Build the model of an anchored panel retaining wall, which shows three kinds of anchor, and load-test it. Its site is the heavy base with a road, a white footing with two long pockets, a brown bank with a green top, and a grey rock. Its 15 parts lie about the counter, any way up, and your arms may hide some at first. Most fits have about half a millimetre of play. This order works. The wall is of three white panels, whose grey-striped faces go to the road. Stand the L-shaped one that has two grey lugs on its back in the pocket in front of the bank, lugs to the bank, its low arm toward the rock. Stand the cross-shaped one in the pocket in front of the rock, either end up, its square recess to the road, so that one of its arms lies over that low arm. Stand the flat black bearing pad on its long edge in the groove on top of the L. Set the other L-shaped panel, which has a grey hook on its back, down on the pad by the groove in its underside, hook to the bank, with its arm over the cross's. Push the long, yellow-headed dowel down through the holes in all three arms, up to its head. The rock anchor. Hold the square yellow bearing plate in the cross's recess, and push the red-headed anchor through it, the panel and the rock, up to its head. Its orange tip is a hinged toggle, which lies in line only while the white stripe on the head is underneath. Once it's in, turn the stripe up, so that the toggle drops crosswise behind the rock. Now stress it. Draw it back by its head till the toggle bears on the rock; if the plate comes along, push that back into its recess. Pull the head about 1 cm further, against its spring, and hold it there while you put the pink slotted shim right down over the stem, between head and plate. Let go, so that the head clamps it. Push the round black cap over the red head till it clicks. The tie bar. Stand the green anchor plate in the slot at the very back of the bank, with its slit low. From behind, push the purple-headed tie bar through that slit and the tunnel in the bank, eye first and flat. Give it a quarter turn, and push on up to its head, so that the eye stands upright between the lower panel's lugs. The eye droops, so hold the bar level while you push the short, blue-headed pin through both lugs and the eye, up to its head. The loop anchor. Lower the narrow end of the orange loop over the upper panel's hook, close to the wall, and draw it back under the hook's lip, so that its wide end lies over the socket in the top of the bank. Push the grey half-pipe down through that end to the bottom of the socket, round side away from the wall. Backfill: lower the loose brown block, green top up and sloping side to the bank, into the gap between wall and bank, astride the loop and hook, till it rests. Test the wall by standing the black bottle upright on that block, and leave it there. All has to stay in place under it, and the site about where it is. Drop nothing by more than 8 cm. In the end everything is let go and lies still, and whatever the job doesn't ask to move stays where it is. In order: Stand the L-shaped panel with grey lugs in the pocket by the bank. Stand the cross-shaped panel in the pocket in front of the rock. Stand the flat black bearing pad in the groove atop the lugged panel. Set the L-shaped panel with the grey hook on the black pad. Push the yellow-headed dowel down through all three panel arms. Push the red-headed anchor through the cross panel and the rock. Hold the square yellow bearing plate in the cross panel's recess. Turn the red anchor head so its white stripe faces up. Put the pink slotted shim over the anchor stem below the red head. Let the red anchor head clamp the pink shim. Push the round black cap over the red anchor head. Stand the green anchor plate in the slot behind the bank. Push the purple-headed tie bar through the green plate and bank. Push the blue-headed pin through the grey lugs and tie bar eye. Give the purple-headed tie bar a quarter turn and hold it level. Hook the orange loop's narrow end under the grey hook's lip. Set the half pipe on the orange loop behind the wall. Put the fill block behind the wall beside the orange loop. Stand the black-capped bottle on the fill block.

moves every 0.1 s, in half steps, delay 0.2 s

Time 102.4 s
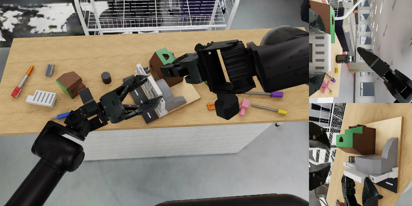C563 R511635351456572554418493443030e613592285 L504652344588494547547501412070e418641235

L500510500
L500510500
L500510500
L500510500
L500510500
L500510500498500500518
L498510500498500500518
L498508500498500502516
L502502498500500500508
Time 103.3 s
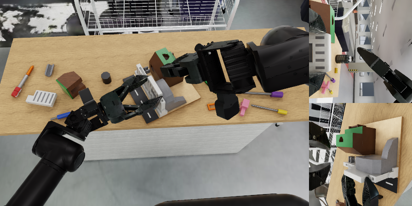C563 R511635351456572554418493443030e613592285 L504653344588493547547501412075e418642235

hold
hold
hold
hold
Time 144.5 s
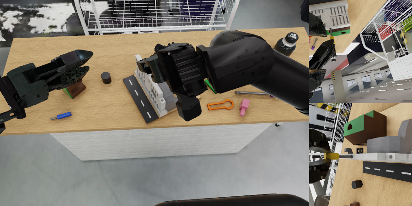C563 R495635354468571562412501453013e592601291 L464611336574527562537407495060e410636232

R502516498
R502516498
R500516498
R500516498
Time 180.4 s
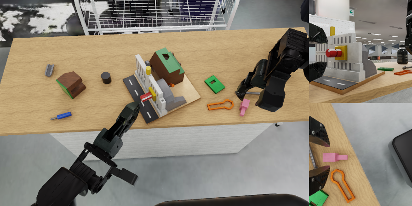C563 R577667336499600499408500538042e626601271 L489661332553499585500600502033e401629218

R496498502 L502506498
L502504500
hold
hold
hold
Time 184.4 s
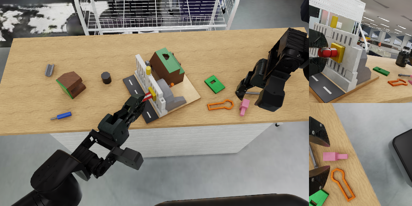C563 R576667337499600500408499538042e626601271 L493661339554519582518593467018e402631223

L498502498465500484490
L498502498473500486490
L500502500479500489490
L500502500488500495490
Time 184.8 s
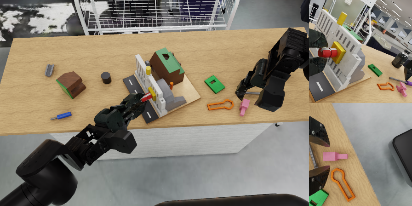C563 R576667337499600500408499538042e626601271 L493662339558533574531576443018e402629224

hold
hold
hold
R500520500 L498502500500500500517
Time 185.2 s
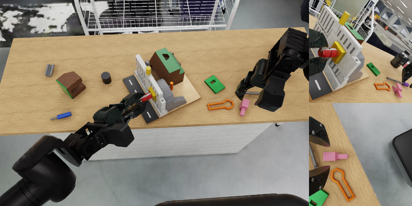C563 R576667337499600500408499538042e626601271 L493662339560536572533570437018e402629225

R500538500 L498502500500500500517
R502550496 L496500496500500500514
R502546496 L495496492500500500506
R502530496 L496494496
R502516498e500492502 L493492491
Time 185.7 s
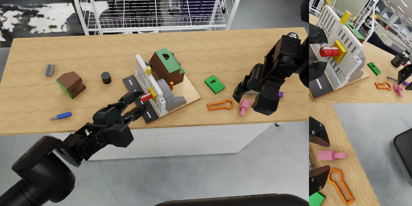C563 R576673337499600500408499538042e625603271 L493662338560536572533570437032e401629224

R502510500e502490504 L487490485
R508508501 L489490485
R506508500 L493490487
R506508500 L493492489
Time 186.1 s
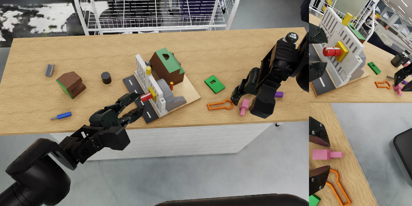C563 R575677337499600500407499538042e625602272 L491661336560536572533570437033e399626222

R504508498 L493490489
R504510498 L491492489
R504508498 L493492491
R502506498498500498460 L496494496
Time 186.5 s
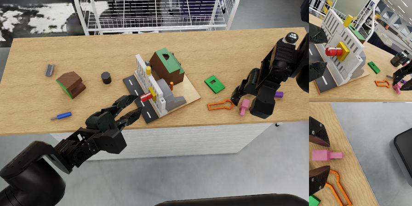C563 R576678337499600500408499538042e625603272 L489660334560536572533570437033e397624221

R502504498498500500460 L502494498
R502504498500500500469
R504502500500502500482
R504502498500502498482
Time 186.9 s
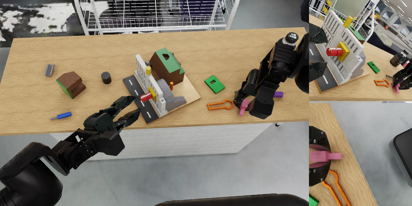C563 R576679337499600500408499538019e625603272 L488659333560536572533570437033e396623220

R504502498500500498482
hold
hold
hold
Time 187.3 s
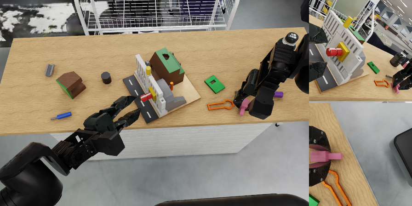C563 R576679337499600500408499538020e625603272 L488659333560536572533570437033e396622220

hold
R502474500500502502490 L500492502507506509500
R500450500 L502486502515512519500
R469420514501516518490 L504470506522516530500
R440408522500530534490 L508454507528520534500
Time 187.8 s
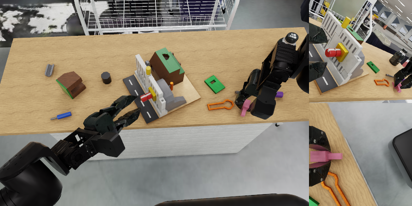C563 R577676336499600499408500539020e626602271 L488658333560536571528574439033e396621220

R422408529499538542490 L513434511535526540500
R404412532499540544490 L515426513539528547500
R394418531497538544490 L515418515539528549496
R390420531497538544490 L517416515539530549500
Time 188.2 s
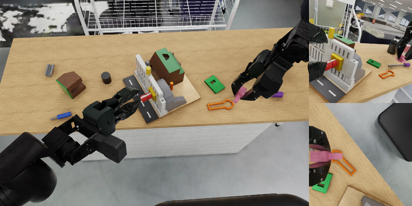C563 R564659340475597500422480560020e627600270 L490648335561537570496590456033e393616225

R388424531499538546490 L519416521541530549495
R388426531499538546490 L516418525541528549500
R388428529497540546490 L520420527541528549500
R386428529497540546490 L520422531543528549500
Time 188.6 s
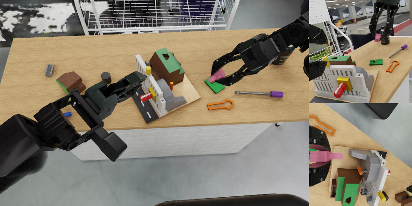C563 R543644347446584510453461579020e626601271 L494632338563540567456589488029e393611233

R388432527497540546490 L524434534539528547500
R392434525497540548490 L526444538537526545500
R421452517497534540490 L526466538530520534500e534494564
R447468509498528532490e468556492 L526486536522514528500e534500554
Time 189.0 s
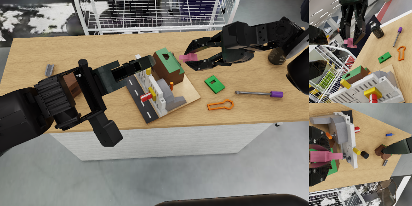C563 R520630354427563528495455589020e622607273 L499618343562542566429566525028e396608246

R474482502499514518490e480538493 L515498523511506515500
R486490495500502506490 L503496510
R498490502
R496490500
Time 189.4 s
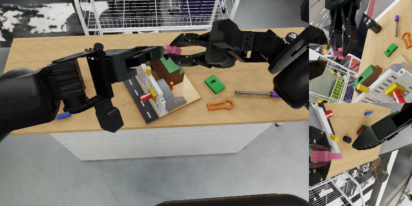C563 R511626356423550539518458589020e617616272 L503615348561543566423550539028e402608255

R496490500
R496490500
R496494500
R498496500
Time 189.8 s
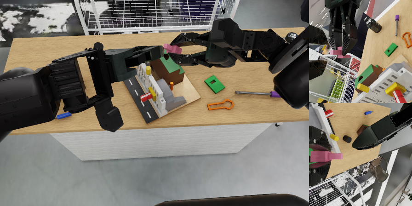C563 R511625356423550539518457589020e617616272 L503615349561543566423550539028e402608255

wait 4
L509508509
L517514515
L513514513498500502500
L509508513
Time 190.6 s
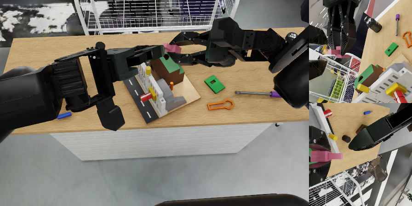C563 R511625356422549539518457589020e617616272 L505616350561543566422550539028e403608256

L509506515
L509508513
L509506511
L509506509
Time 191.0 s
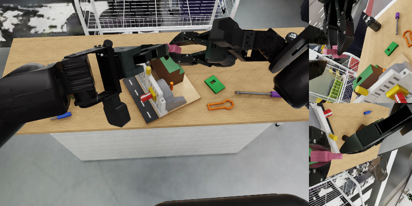C563 R511625356422549539518457589020e617616272 L507618352561545566422549538028e405609259

L509506509
L507506509
L504502506500500498472
L502500502500500498472
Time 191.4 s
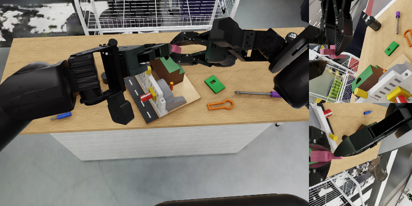C563 R511625356422549539518457589020e617616272 L509619354561545566422549538028e407610261

L500500502500500500481
L498502502500498500491
L498502502500498500491
L498502502500500500491
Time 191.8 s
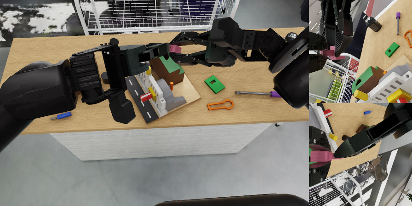C563 R511625356423549540518457589020e617616272 L509619354561544566423550539009e408610261

hold
hold
hold
hold
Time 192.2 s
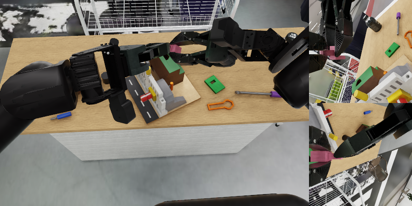C563 R511625356423549540518457589020e616616272 L510619355561544566423550539009e408610261

R498500500500500500515
R498500500500500500515
R500500500500500500512
R502502500500500500506 L502498496
L504498496
R502504500 L504498496
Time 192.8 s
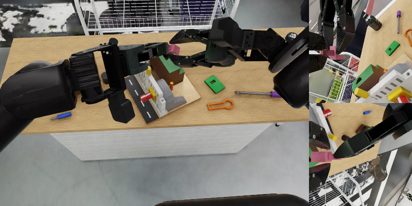C563 R511624356422549539518457589032e616616272 L509619355561544566422550538009e408610261

R502504500 L502498498
hold
hold
hold
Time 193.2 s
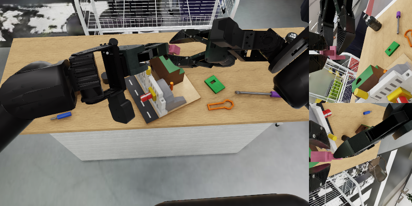C563 R511625356422549539518457589033e617615272 L509619355561544566422550538009e408610261

R521486491
R541474481
R547464461518504493500
R538466442537508486500
R495504422553510481500 L494504494499510512491
R464542413562514478500 L487508485501520522491
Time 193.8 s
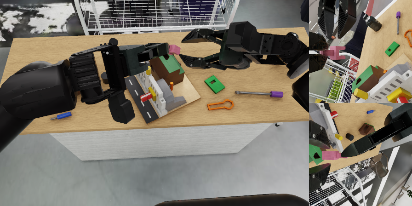C563 R519619352426548547519449584033e624614267 L509619355561544566422550538009e407609261

R433582399558510476500 L465514480502530532491
R424594407556510476500 L454528469501540542491
R419612418550508477500 L442536464501544548491
R420618433550508477500 L441542458501548550491
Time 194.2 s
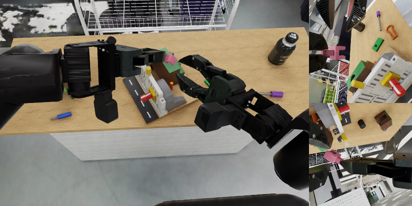C563 R515626339441530575517414548033e626619260 L506623349564556553424536554009e407603264

R429636455544508477500e398584503 L447556458501548552491
R437636478540508479500e401586477 L456562461499548550491
R464618506527510484500 L480564471499540540491
R477594518517506487500 L497564486500528530491e515466517
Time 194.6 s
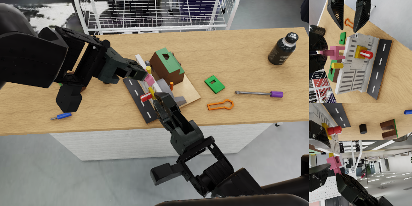C563 R500646329450506586507401511033e608633263 L494634341554578532439510579009e408592269

R491546517508504495500 L503540492499516516491e507476509
R498518506 L496512500500504506491
R498500502 L498498504
hold
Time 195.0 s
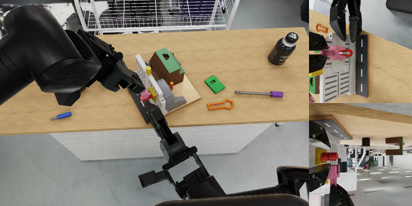C563 R496661331453500589500400500033e599641259 L493644337544587523453501588009e411587272

hold
R491500511
R487500519
R488496523
R493496520
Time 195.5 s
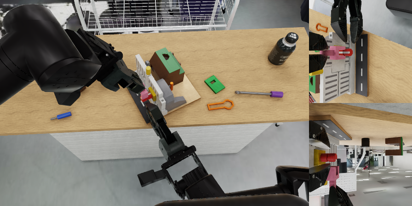C563 R495662332453500588501400501033e598641259 L493644338544587523453501588009e411587272

R495496512
R495498512
R493500514
R493498516
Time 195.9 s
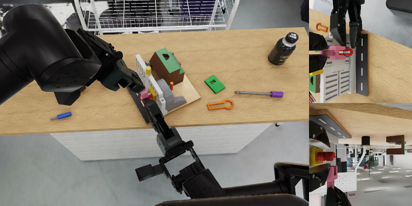C563 R493661335453500589501400500033e596641261 L493644338544587523453501588009e412587272

R491498515
R493496512
R497492508502500500467 L502502496
R500492504502500500467 L502502496
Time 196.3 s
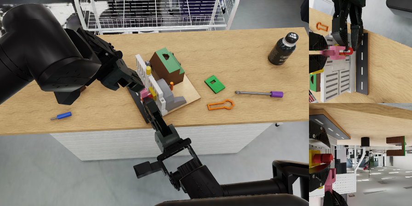C563 R492662338453501588500400501033e595641261 L492643338544587524453500588009e412587272

R500494504500500500477
R500498502500500500482
R500498502500500500482
R500498502500500500482
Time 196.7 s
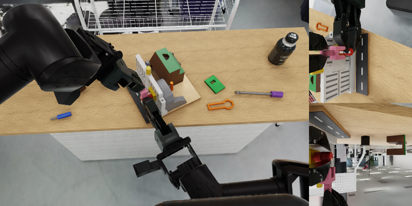C563 R492661338453500588500400500019e595641262 L493643338544587523453500588009e412587272

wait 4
R494498496
R489498491
R487498489
R483498487
R479498487
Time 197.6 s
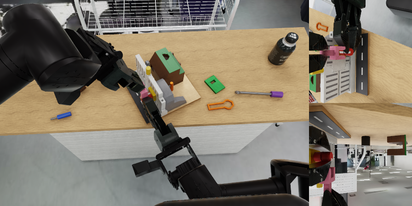C563 R492661338454500589500400500019e594641262 L493643338544587523453500588009e412587272

R477498484
R477498486
R481498489
R481498487
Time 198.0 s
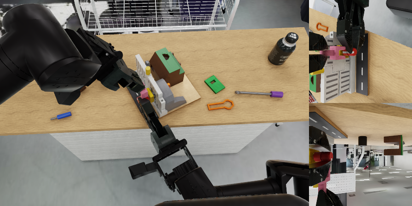C563 R489661337454500589500400500019e592642262 L493643338544587523453500588009e412587272

R485498489
R487498489
R489498491
R489498491
